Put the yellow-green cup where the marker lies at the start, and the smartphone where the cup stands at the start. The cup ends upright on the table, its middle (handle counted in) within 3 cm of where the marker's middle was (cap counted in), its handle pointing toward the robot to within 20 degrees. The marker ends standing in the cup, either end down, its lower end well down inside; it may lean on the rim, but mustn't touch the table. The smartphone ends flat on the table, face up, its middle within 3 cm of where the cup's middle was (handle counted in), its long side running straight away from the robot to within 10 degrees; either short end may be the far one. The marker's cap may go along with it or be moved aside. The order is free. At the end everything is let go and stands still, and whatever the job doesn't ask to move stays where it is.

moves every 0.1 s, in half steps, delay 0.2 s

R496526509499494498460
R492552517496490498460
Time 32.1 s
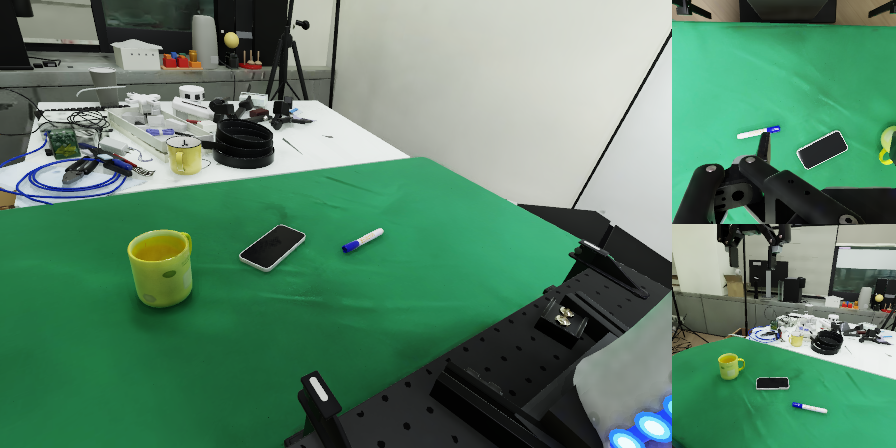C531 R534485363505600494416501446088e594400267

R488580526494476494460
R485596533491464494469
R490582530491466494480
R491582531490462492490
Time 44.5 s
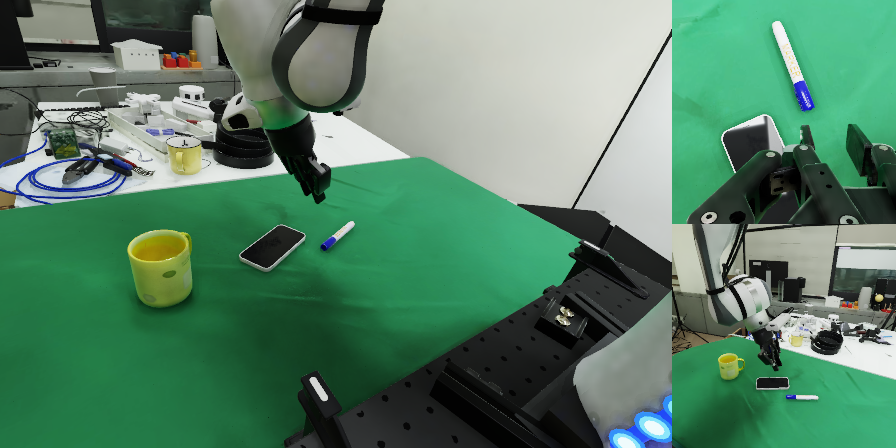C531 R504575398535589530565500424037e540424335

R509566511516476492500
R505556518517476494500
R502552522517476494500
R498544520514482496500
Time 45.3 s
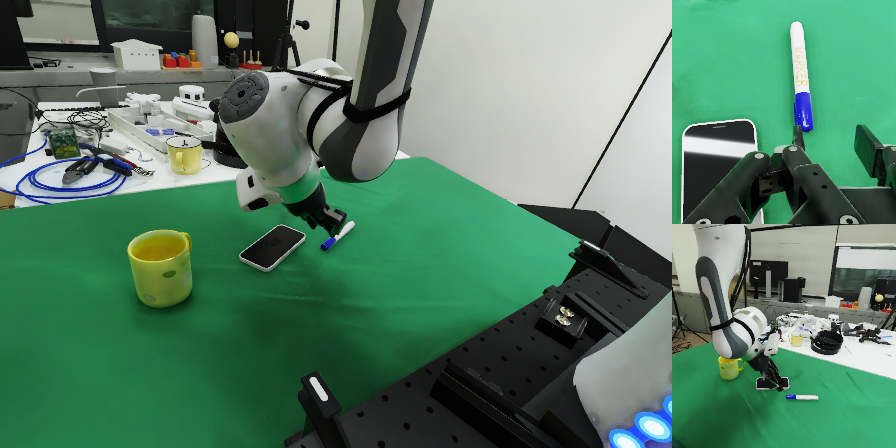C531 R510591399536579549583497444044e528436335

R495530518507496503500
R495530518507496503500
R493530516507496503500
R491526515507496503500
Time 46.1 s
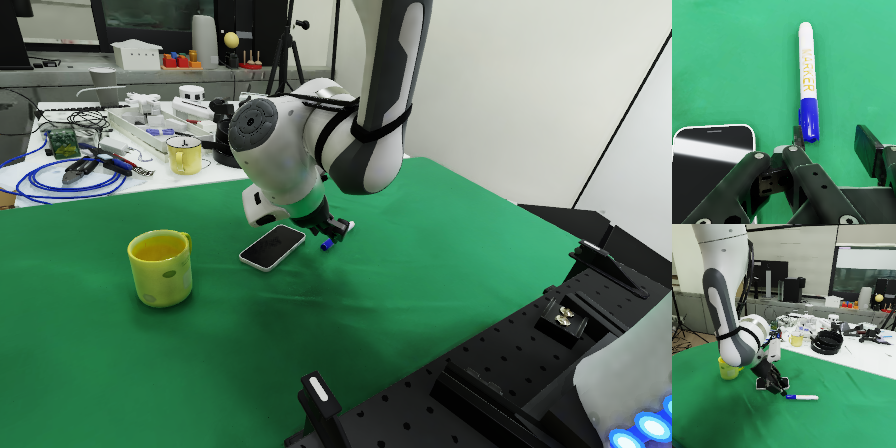C531 R512597402535577553586497448044e525441336

R490510506503500505500
R492508505
R493508504
R497504502
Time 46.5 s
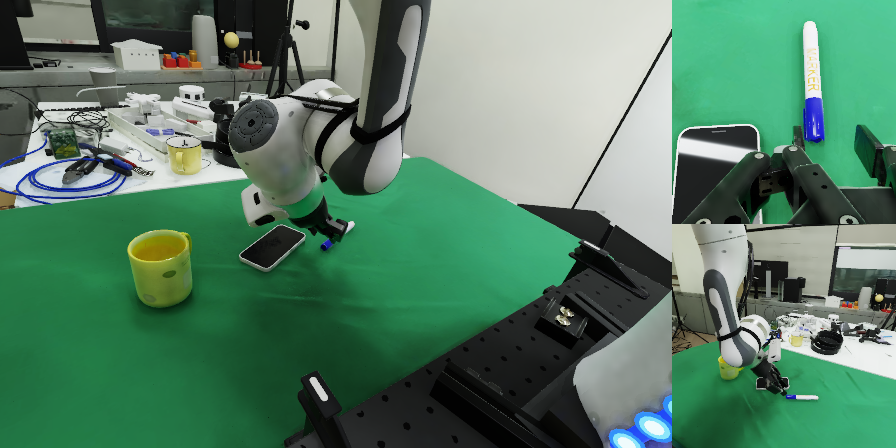C531 R511597402533577554586499448044e524442335

hold
hold
hold
hold
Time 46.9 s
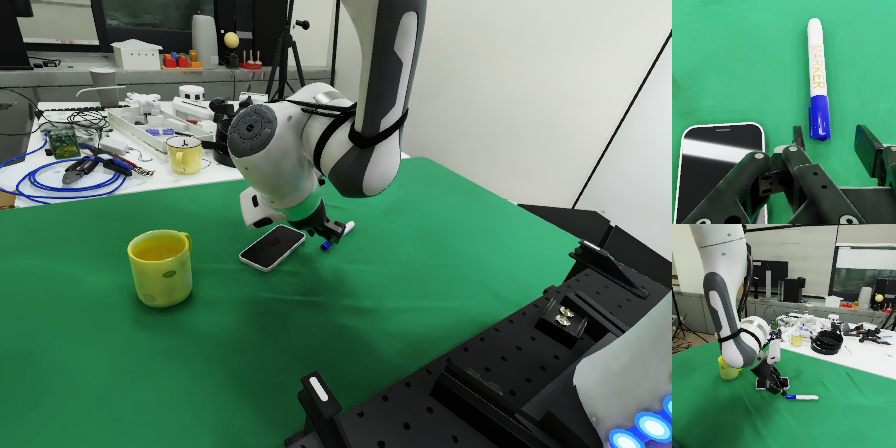C531 R510598403533577555586500448044e523443335

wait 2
R506510506
R510520512
R512528519
R510528515
R507528515
R506526513
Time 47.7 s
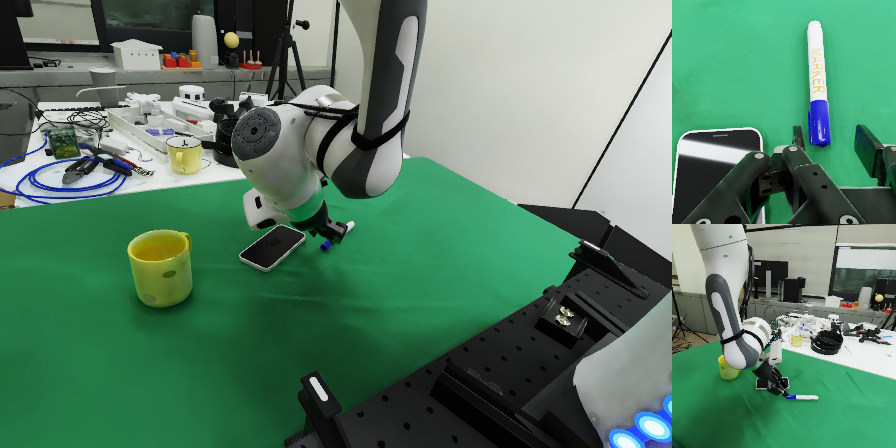C531 R512599404533577555586500449044e523444336

R506524513
R507524515
R507524515
R507524515
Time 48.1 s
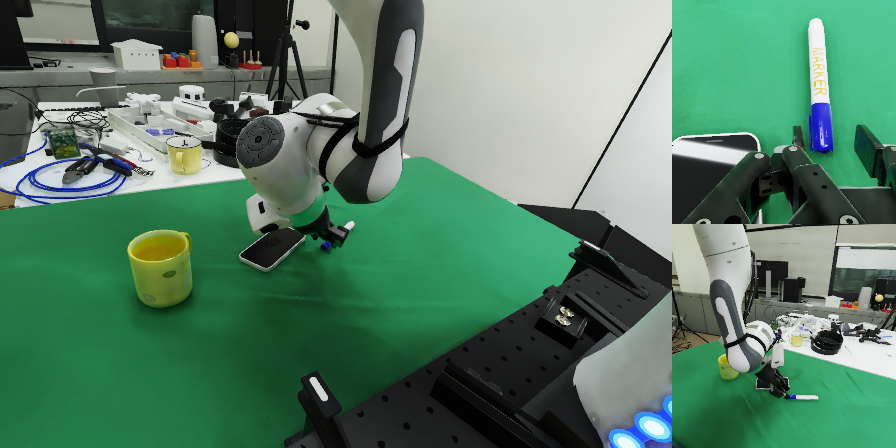C531 R513602406533577555586500449044e522447337

R505520511
R503514508
R500510504
R499508503
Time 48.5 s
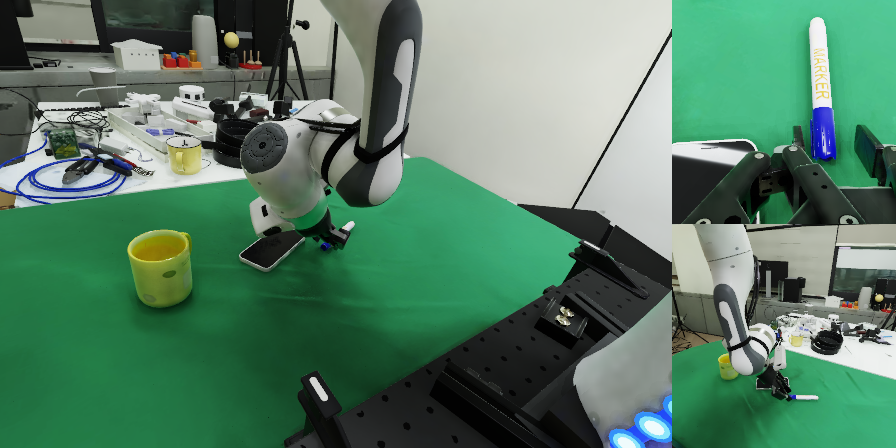C531 R514605407533577555586500449044e522449338

R499506503
R499506503
R501506502
R501504502
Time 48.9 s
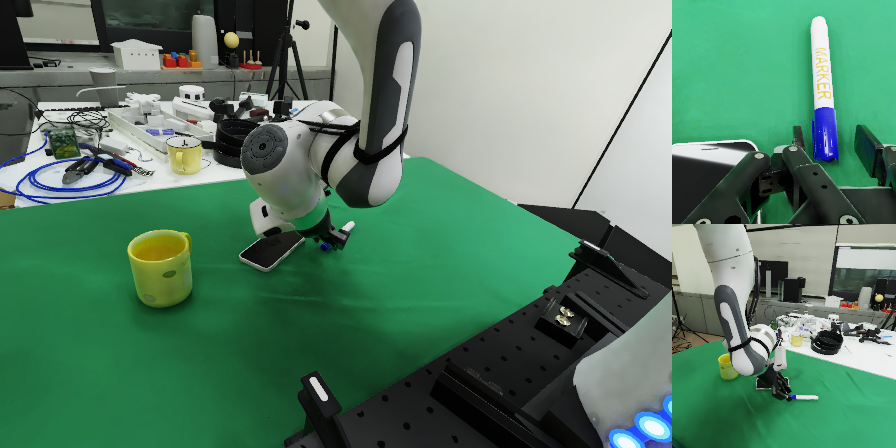C531 R513605408533577555586500449044e522450338

hold
hold
R498500497
R498500497
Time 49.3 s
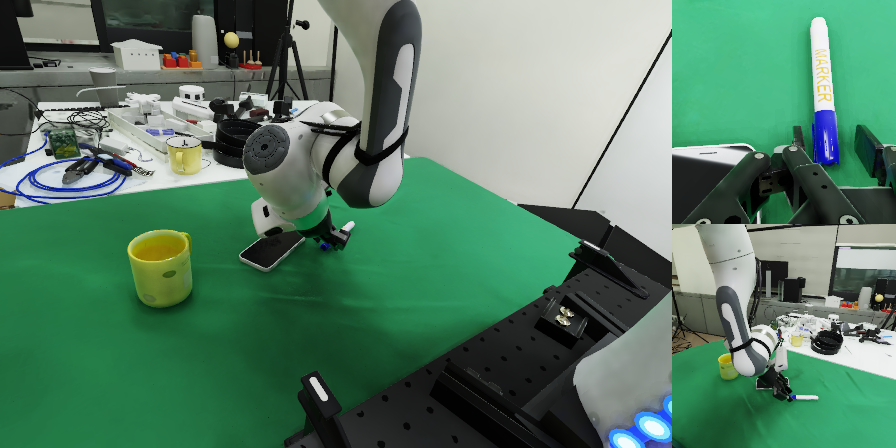C531 R514606408533577555586500448044e522451339

R498500497
hold
hold
hold
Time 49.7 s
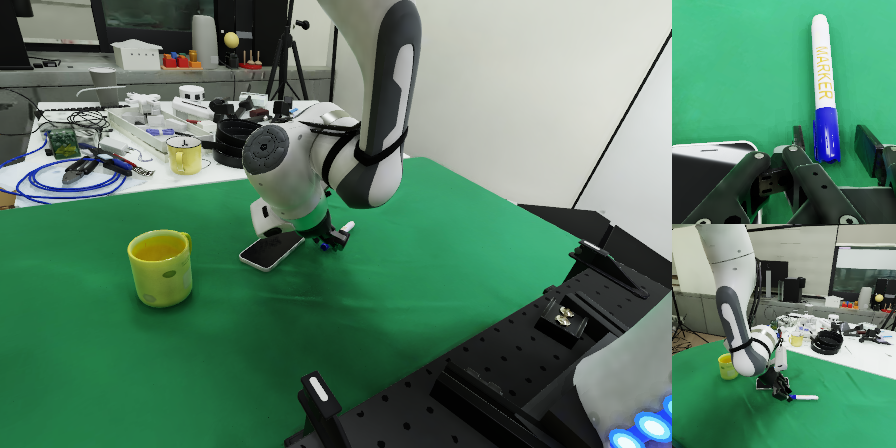C531 R513606408533577554586500448044e523451339

hold
R500498500502500499460
R500498500502500499460
R500498500502500499460
R501498502502500499469
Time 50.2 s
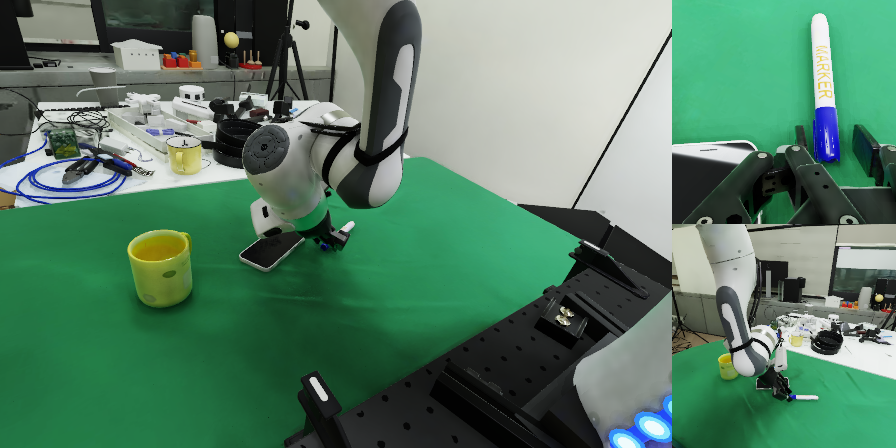C531 R514606408533577554586500448036e523451339

R501498502502500499479
R501498502502500499483
R501498502502500499483
R501498502502500499483
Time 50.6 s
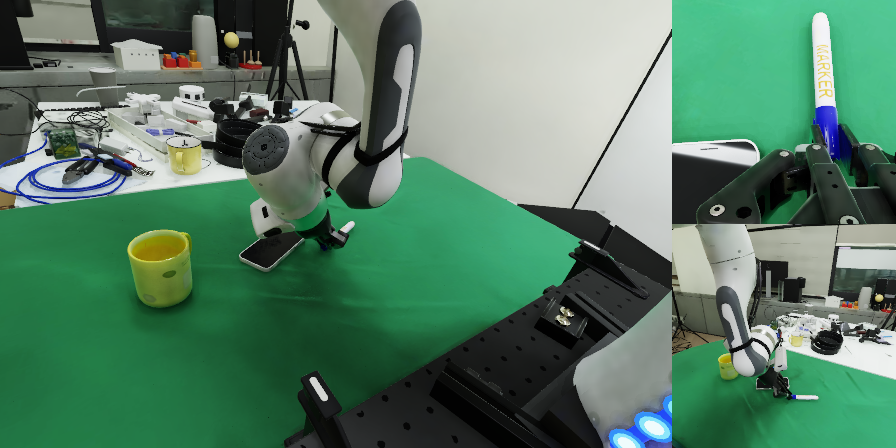C531 R513606408533577554586500449018e523451339

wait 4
R492472495
R489446493
R476406484493510504490
R471374473485518507490
R467358459476528510490
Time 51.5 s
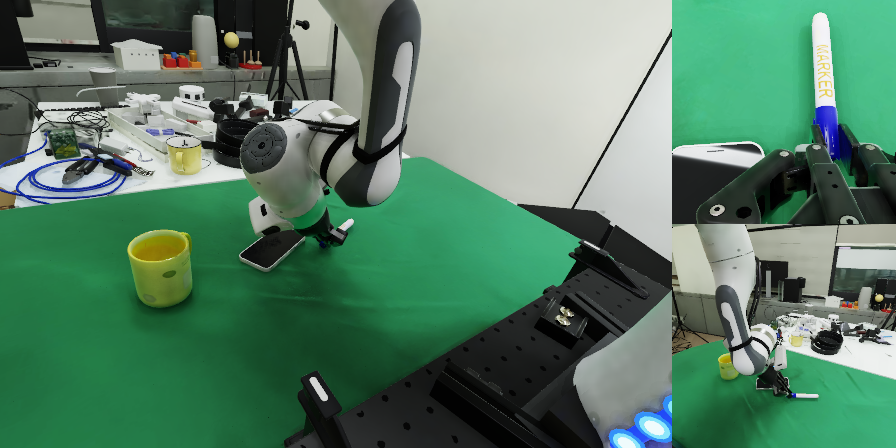C531 R512604408532577555585501448018e523449339

R467354452469534515490
R468364445467536519490
R464376440466536521490
R455392432467536523490
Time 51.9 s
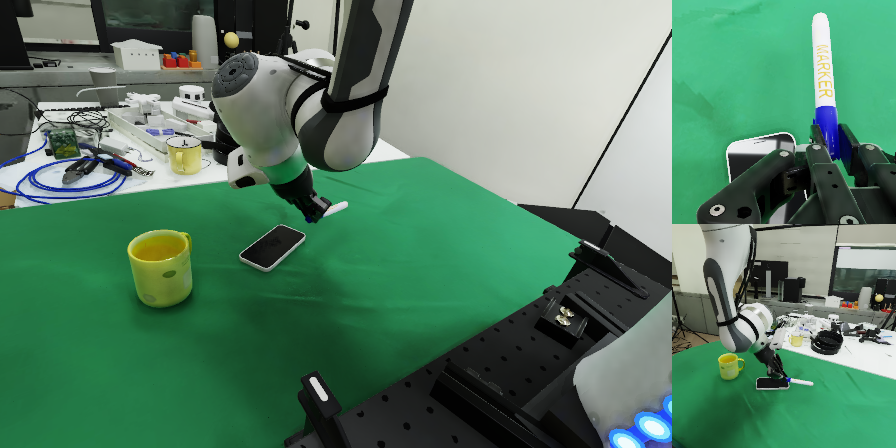C531 R503587406534583544576503436018e530436337

R445404428468534525490
R439422430471532525490
R438436432475530525490
R450452444480524520490
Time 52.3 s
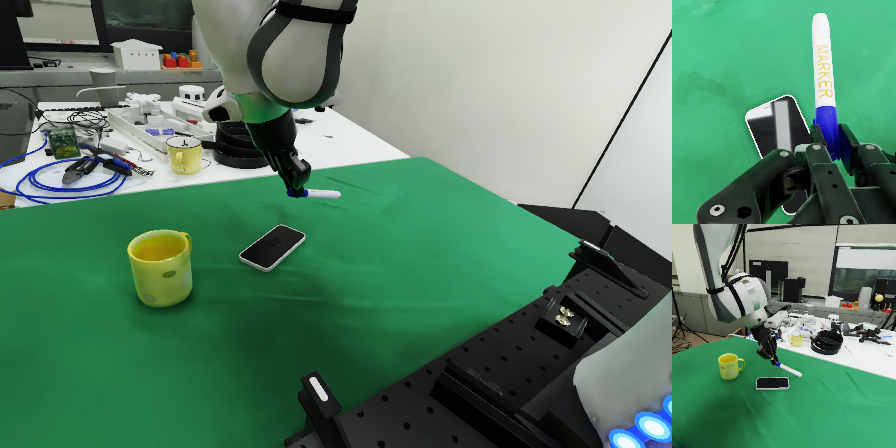C531 R493571399530592526561502421018e539425335

R448462448482524521490
R440466450482524521490
R443470455484524520490
R435470456486526523490
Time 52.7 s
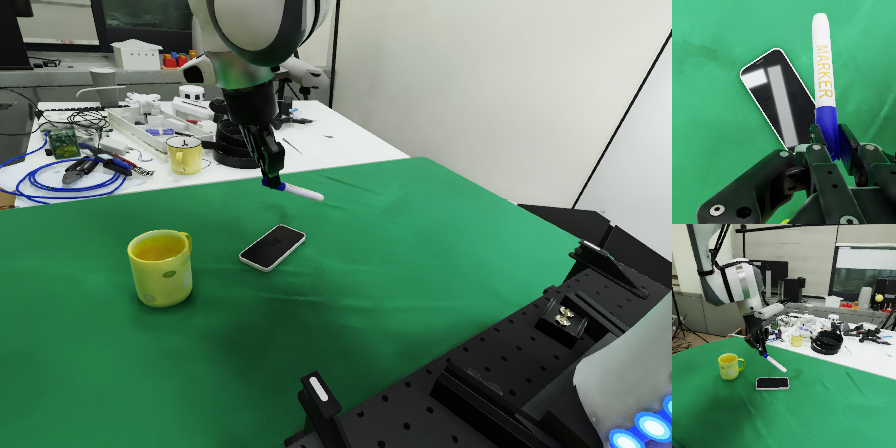C531 R483565390522597514549501413018e542421334

R429472455487528525490
R432476460489528524490
R428478460490528525490
R421480460492530529490
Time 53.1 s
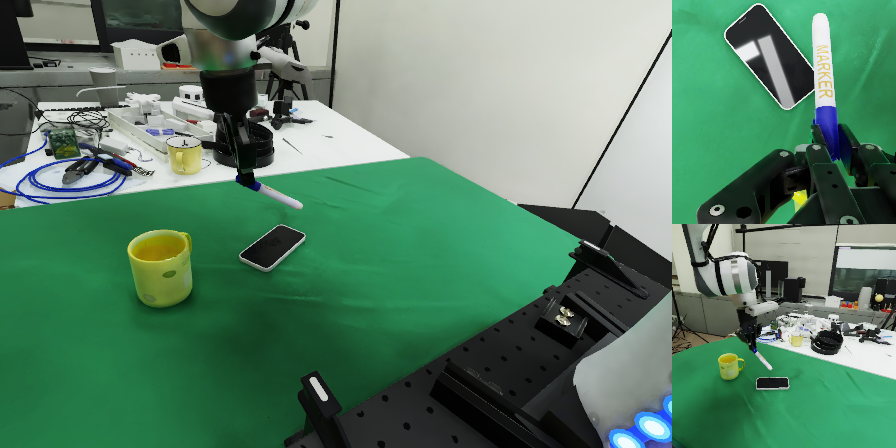C531 R473562383514599505538499408018e542421333

R427482466493528526490
R424484463494530528490
R422484462495532529490
R427486466495530527490
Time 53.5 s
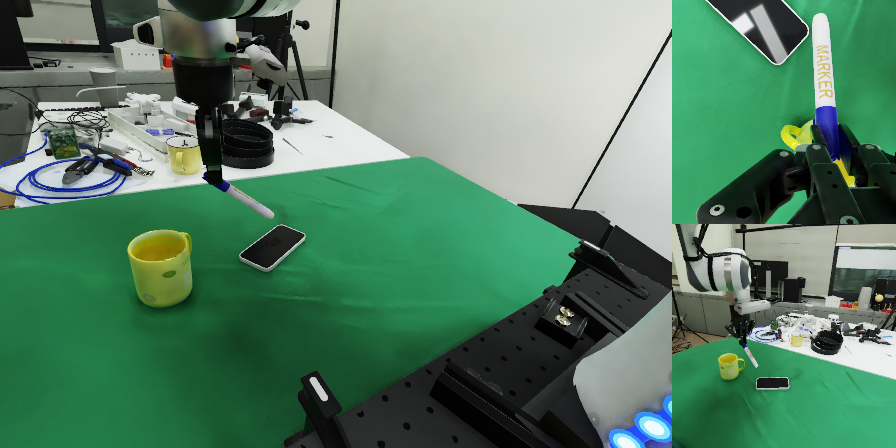C531 R462559376504600500526499403018e542420332

R429490462495528527490
R433494462497528525490
R440496465496526524490
R449498468497522521490
